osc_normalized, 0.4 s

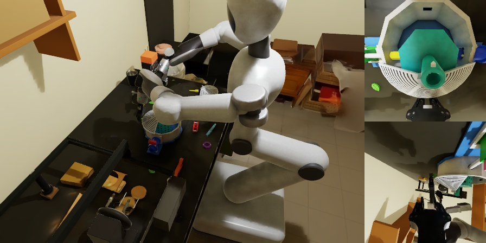R 538 -87 173, 24 84 -49, -97 19 -15, 33. L 552 15 62, 21 1 -98, -3 100 1, 14. Camera 44 879 976, 21 -69 -69, -96 -29 0

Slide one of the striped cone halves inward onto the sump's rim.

[0.000, 0.000, 0.000, 0.000, 0.000, 0.000, 0.06, -0.033, 0.002, -0.006, 0.001, 0.000, 0.003, 1.00]
